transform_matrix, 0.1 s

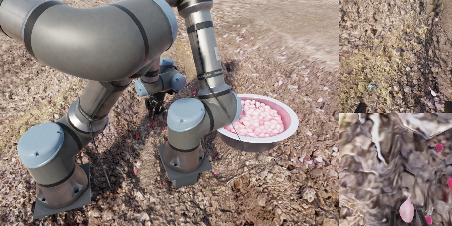R 408 -192 13, -5 28 -96, -79 -59 -13, 26. L 372 265 532, 47 -1 -88, 0 -100 1, 88. Camera -505 9 753, 75 -25 -61, -31 -95 0
right matrix: 0.606 -0.794 -0.048 0.408 -0.755 -0.593 0.281 -0.192 -0.252 -0.134 -0.959 0.013; gripper: 0.026
left matrix: 0.880 -0.002 0.475 0.372 0.003 -1.000 -0.010 0.265 0.475 0.010 -0.880 0.532; gripper: 0.088

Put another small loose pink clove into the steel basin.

right matrix: 0.605 -0.795 -0.047 0.409 -0.755 -0.592 0.280 -0.192 -0.250 -0.135 -0.959 0.012; gripper: 0.023
